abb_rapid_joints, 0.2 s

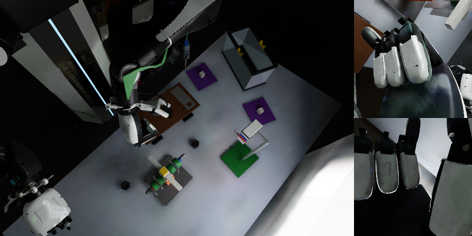R joints -62 -23 27 72 47 -120, 326 -344 129, 0 10 -99, -100 4 1, 44, tips 39 102 69, 40 34 75, 23 74 8, 39 72 -5, 53 72 -17. L joints 5 -81 34 33 62 62, 302 63 163, -19 47 -86, 43 -75 -50, 42, tips 29 -106 73, 31 -38 76, 19 -74 9, 32 -73 -5, 47 -73 -20. Camera 541 -50 857, -27 23 -93, 65 76 0
T_ROB_R: MoveAbsJ [-61.7,-23.4,26.5,71.7,47.3,-120.2], vmax, fine, tool0;
T_ROB_R: g_MoveTo 44.5;
T_ROB_R: Set_thumb [38.9,102.2,68.7];
T_ROB_R: Set_index [39.8,33.5,74.8];
T_ROB_R: Set_middle [23.4,73.8,8.2];
T_ROB_R: Set_ring [38.6,71.8,-4.9];
T_ROB_R: Set_little [52.8,72.4,-16.7];
T_ROB_L: MoveAbsJ [5.5,-80.7,34.3,32.8,62.3,62.0], vmax, fine, tool0;
T_ROB_L: g_MoveTo 42.2;
T_ROB_L: Set_thumb [29.3,-105.8,72.9];
T_ROB_L: Set_index [30.5,-38.4,76.1];
T_ROB_L: Set_middle [19.5,-73.8,8.8];
T_ROB_L: Set_ring [32.0,-72.8,-4.8];
T_ROB_L: Set_little [47.3,-72.7,-19.9];

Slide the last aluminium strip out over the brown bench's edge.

T_ROB_R: g_MoveTo 50.3;
T_ROB_R: Set_thumb [38.9,101.8,68.7];
T_ROB_R: Set_index [39.8,34.2,74.7];
T_ROB_L: MoveAbsJ [3.6,-76.1,37.5,21.2,64.4,67.0], vmax, fine, tool0;
T_ROB_L: g_MoveTo 48.2;
T_ROB_L: Set_thumb [29.4,-105.3,72.8];
T_ROB_L: Set_index [30.6,-38.9,76.0];
